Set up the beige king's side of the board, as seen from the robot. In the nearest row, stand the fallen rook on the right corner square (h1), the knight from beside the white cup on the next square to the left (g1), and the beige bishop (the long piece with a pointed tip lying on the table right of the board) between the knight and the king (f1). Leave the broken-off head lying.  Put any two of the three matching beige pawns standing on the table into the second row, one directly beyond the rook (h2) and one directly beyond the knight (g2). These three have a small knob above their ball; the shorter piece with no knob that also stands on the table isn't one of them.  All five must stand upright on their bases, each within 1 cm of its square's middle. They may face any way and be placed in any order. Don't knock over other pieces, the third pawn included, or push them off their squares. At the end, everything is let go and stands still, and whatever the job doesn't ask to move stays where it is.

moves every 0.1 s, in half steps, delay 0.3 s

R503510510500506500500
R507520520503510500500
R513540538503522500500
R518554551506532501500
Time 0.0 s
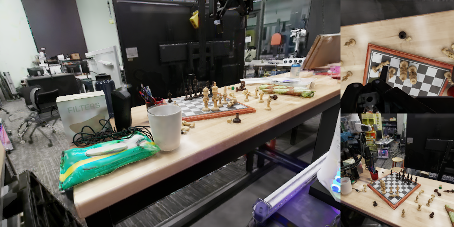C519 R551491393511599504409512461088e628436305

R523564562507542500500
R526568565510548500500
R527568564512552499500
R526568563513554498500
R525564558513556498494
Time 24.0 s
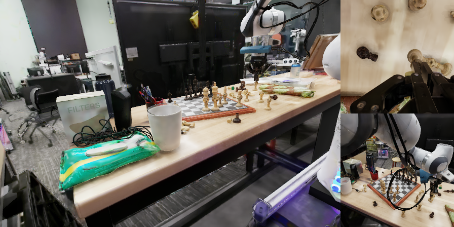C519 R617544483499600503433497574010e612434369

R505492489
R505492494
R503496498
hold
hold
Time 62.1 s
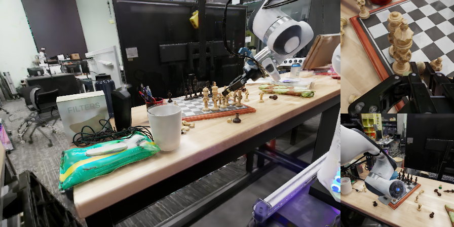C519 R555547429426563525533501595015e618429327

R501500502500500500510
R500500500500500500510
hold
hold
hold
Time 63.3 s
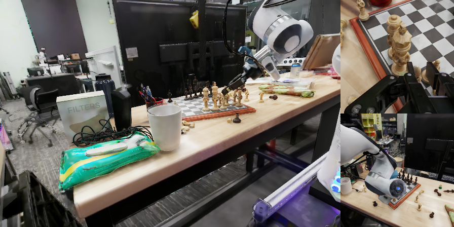C519 R555545429426563525532500595025e619429325

R470412452490496493500
R459434438488496491500
R455454431489496488500
R450478428488496487500
R449498423488496484500
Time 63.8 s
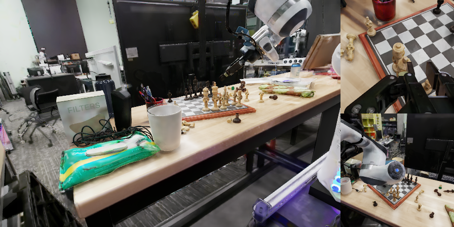C519 R551529428428565523531501595025e623432313

R449518423489496481506
R452532424489496481506
R455544429492498479509
R460550435493500478500e479506481
R462556441495502476508e475502489
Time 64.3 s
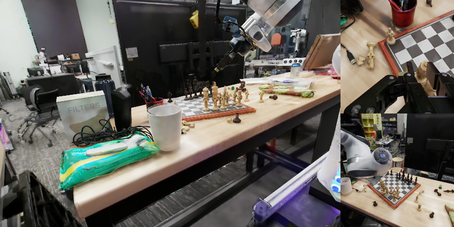C519 R539525417431571517527504596029e623435305

R461562447495502476500
R462566451496504478500
R460570452497504480500
R472554468497504485500
R474550472496504488500
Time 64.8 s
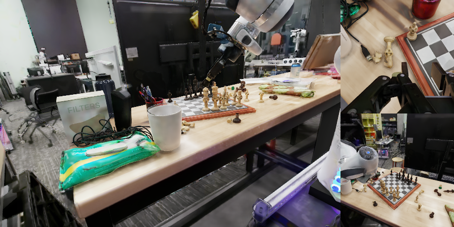C519 R529532405440579513525503597040e620436303

R476546478497504490500
R473542477498504491500
R477532482497504492500
R478528487496504495500
R481526491498504497500
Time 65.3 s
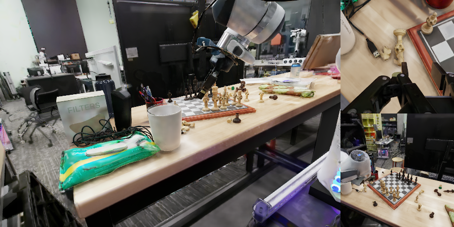C519 R524542399447583513524500597040e616434307

R482526493496506498500e471494518
R484526492e472496516
R486522495
R489520498
R490520503500500497500
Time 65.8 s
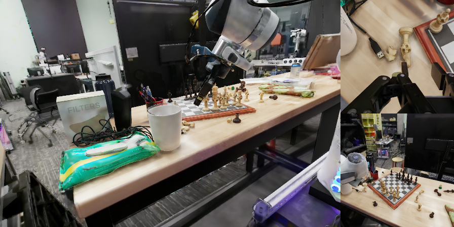C519 R521547396449585513525500597040e613432311

R490518503
R492514503
R494508505
R496504505
R498502507
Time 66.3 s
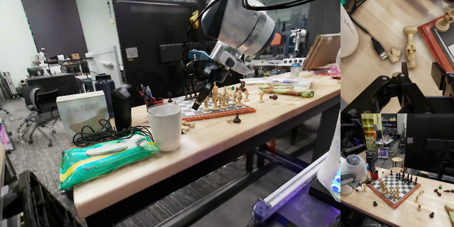C519 R519550395450585513526501597040e611431314

R498502507
R499502506
hold
hold
hold
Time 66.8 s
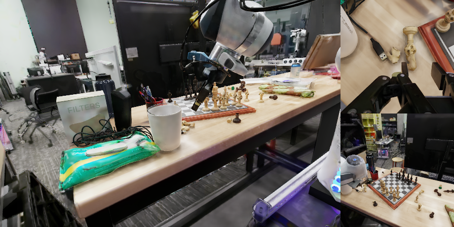C519 R519550395450585513526500597040e610431315

hold
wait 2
R496512498
R492522496
R489542498
R484558502
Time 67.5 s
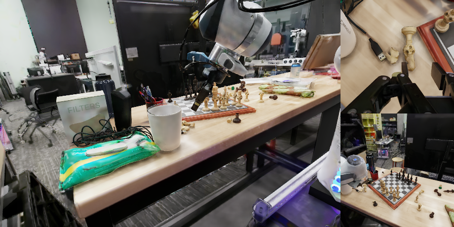C519 R519551396450586513526500597040e608431316

R482564503
R481566504
R484556505
R484546505
R488534504
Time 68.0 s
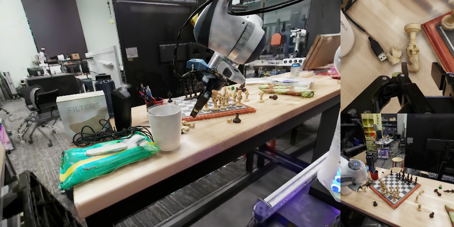C519 R517557395449585513526501597040e604430324

R491526504
R494518505
R496514505
R499508506
R501506504
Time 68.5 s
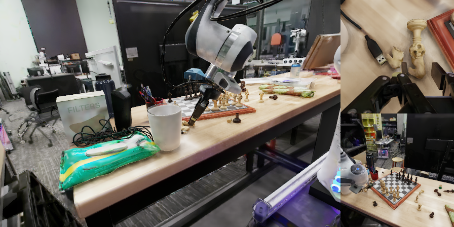C519 R515565395449585512526502597040e598429336

R504502505
R505502504
R505500504
R505500504
R505500504503502498460
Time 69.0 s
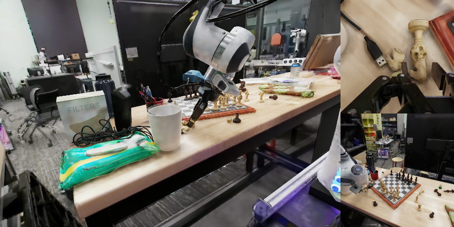C519 R514566395449585511526502597040e597430339

R503500500502502499460
R502500499500500500462
R499500498500500500472
R499492498500500500475
R499484498500500500475
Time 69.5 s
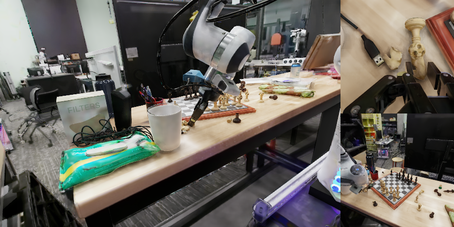C519 R515566396450585513527501596027e597430339

R499468498500500500475
R500452500
R503436498
R510428490
R519444486
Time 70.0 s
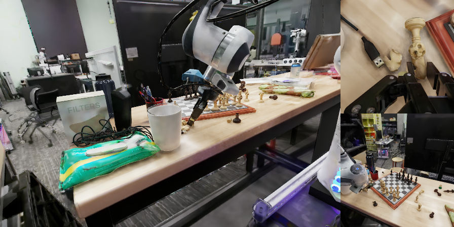C519 R514565397450586513526500597026e597430338

R525464484
R528484484
R525496484495500496490
R522500486493500498490
R518500487493500498490
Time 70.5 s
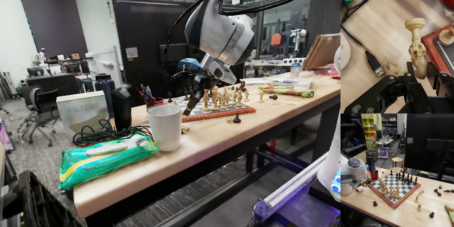C519 R512555398449585515526499596025e602429329

R515498489
R511496492
R505496494
R502496496
hold
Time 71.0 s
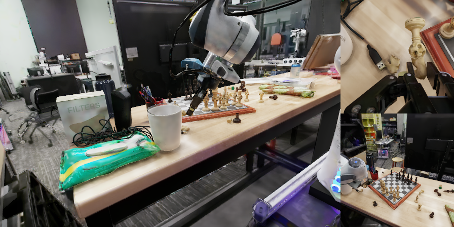C519 R514556397450586513526501596025e603429326

hold
R497502502
R497502502
R497504502
R497502502
